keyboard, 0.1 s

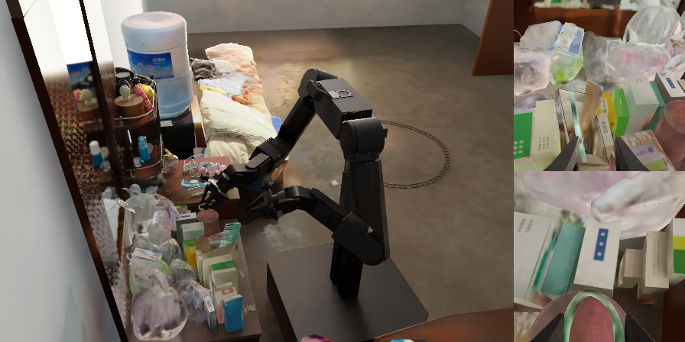R -201 1203 1528, -70 67 -26, -34 0 94, 37. L -25 1096 1354, -95 31 -6, -9 -6 99, 23. Base. Camera 1254, 0 56 83, 100 0 0

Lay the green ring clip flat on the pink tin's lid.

R> f7 x5
